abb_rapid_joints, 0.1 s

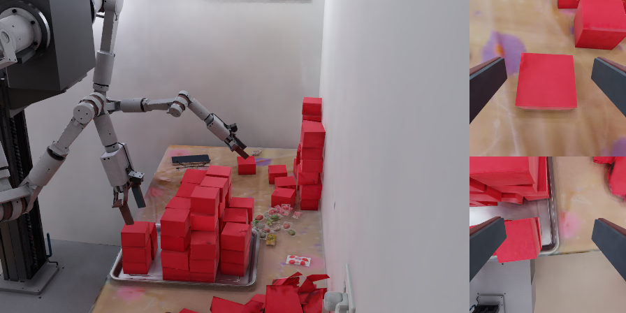R joints 113 -72 -81 -117 21 127 2, 389 -407 208, 25 1 -97, -3 -100 -2, 78. L joints -79 -100 113 -108 39 64 -38, 555 331 77, 68 18 -71, 27 -96 1, 77. Camera 886 -1699 990, -17 90 -41, 98 18 0
T_ROB_R: MoveAbsJ [113.0,-71.8,-80.6,-116.9,21.2,126.8,2.4], vmax, fine, tool0;
T_ROB_R: g_MoveTo 78.2;
T_ROB_L: MoveAbsJ [-79.2,-99.9,112.9,-107.6,38.7,64.2,-37.9], vmax, fine, tool0;
T_ROB_L: g_MoveTo 77.4;

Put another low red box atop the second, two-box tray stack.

T_ROB_L: MoveAbsJ [-79.0,-97.4,113.8,-106.0,38.1,62.7,-40.3], vmax, fine, tool0;
T_ROB_L: g_MoveTo 78.1;
